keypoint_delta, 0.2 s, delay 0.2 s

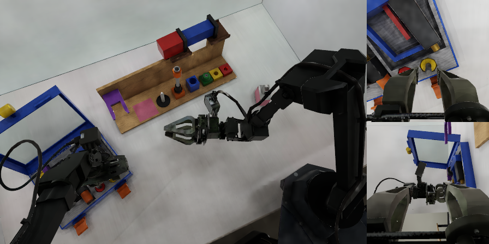R -45 613 205, -100 0 1, 0 100 -4, 45. L -224 707 94, 0 100 -1, 96 0 27, 29. Camera 763, -1 94 35, 100 1 0

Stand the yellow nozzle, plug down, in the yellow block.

R500500500500505500500496500 L500511500495501500504501502
